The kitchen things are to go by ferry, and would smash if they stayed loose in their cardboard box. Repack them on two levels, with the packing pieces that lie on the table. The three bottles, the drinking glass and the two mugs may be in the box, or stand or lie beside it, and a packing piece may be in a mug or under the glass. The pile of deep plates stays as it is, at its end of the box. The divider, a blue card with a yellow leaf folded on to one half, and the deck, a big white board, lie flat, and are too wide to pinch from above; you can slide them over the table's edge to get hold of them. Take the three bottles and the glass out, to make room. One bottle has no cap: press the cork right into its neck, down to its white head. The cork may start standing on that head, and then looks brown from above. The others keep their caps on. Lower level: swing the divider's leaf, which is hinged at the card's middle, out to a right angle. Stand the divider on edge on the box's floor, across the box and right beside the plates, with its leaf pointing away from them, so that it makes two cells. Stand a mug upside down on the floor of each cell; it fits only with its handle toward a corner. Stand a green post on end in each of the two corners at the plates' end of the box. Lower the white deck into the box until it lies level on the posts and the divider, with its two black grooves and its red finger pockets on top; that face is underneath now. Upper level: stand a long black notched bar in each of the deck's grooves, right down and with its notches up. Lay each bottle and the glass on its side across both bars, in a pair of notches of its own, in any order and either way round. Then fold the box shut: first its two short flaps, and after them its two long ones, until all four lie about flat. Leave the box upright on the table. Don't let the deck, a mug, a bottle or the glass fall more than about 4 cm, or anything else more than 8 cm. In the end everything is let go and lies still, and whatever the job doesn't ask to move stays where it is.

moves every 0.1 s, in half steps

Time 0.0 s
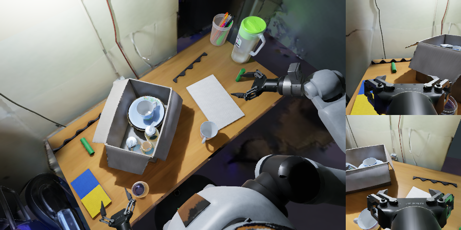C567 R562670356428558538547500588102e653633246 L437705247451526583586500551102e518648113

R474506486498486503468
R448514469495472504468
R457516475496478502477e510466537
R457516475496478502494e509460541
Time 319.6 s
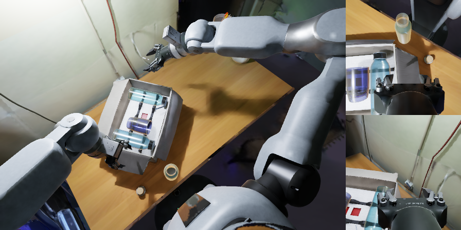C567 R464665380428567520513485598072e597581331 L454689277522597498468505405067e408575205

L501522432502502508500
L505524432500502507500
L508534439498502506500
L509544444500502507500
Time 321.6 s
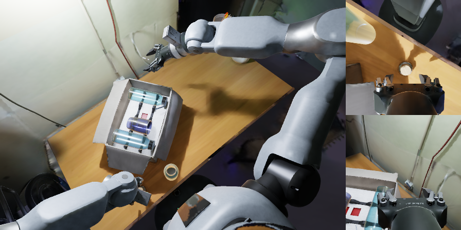C567 R464665380428567520513485598072e597581331 L460728247501600500465500406067e405588214

L505512496
L502510497
L503506499
hold
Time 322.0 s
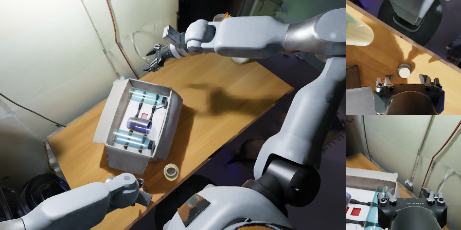C567 R464665380428567520513485598072e597581331 L461729246501600499465500406067e406589217

hold
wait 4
L499516502
L499526502
L498528499
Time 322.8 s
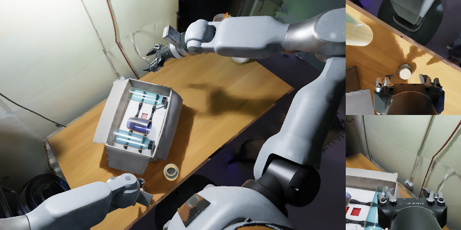C567 R464665380428567520513485598072e597581331 L461732246501600500464500407067e406591218

L497522501
L497518501e507504519
L498514503e509500520
L497514501
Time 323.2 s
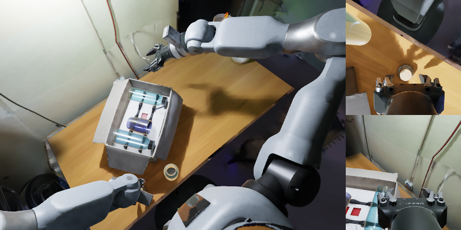C567 R464665380428567520513485598072e597581331 L461736247501600500464500407067e407593222

L499514502
L500514500502500501500
L499508502
L499504497e507496512
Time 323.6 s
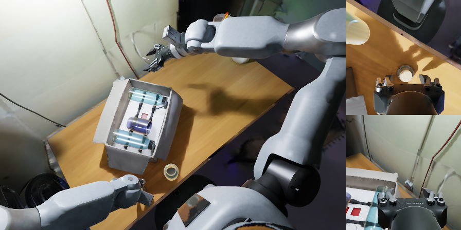C567 R464665380428567520513485598072e597581331 L461739247500600501464501407067e407595223

Le508492510
hold
hold
hold
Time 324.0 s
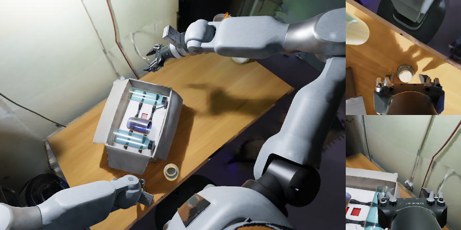C567 R464665380428567520513485598072e597581331 L461739246500600501464501407067e407594224

L502498501498500499460
L502498501498500499460
L498500503499500502460
L499500502500500500464
